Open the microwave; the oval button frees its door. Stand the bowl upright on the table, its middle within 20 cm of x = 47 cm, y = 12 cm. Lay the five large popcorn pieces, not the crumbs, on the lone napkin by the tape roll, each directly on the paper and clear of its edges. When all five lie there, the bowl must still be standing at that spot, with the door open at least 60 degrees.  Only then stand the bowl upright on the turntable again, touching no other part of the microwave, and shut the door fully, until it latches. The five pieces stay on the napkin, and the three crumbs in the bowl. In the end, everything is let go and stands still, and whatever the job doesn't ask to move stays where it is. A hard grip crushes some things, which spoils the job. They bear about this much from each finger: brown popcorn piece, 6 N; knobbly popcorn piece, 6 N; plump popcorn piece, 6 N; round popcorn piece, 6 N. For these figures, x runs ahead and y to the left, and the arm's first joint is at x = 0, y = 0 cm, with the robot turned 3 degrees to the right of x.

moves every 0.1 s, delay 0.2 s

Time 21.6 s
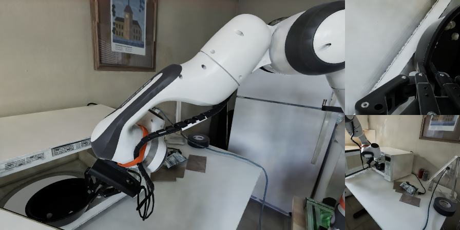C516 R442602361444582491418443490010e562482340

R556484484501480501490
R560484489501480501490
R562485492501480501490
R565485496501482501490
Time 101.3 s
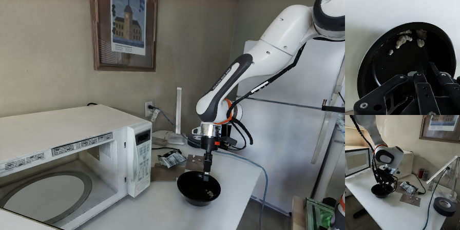C516 R542606399494592462478462410013e602459362

R500498498
hold
hold
R499502501
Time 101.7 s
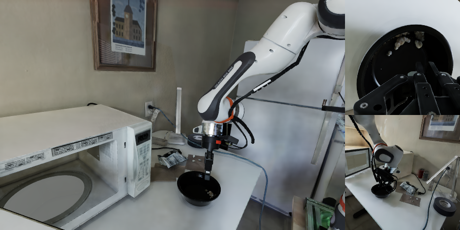C516 R543605398494593463478462410013e603459361

R499502501
R499502501
R499502501
R499502501
R499502501
R499502501
R499502501
R499502501
R499502501
R499501501
R499501502
R498501502
R498500502
R498509498501499501506
R498517494501498501506
R498524489501498501500
R499526486501497501500
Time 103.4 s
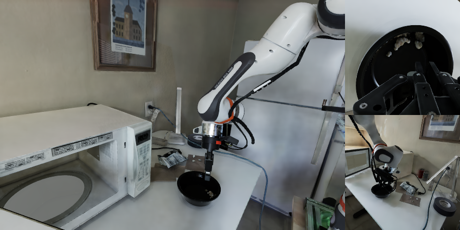C516 R543607398494593463478463410019e602459362

R499524486501497502500
R499519488501497502500
R499512491501498502500
R499509492
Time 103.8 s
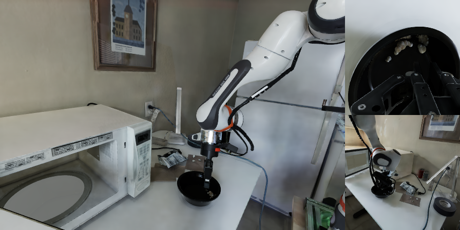C516 R542614395495593464480464409019e599461365

R498507492501499503500
R498508491500498503500
R499508490500498503500
R499509490
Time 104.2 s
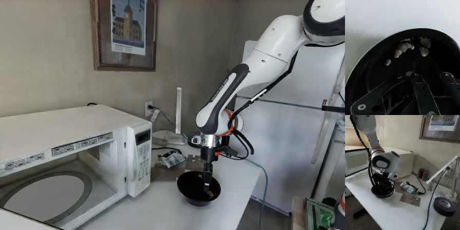C516 R542617394495593465480464409019e598463367

R499507492
R499505493
R499502495
R499501495
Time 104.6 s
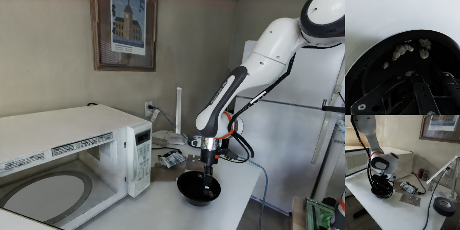C516 R542619393494593464481464409019e597463367

R499500495
R499500495
R500500496
R501499497
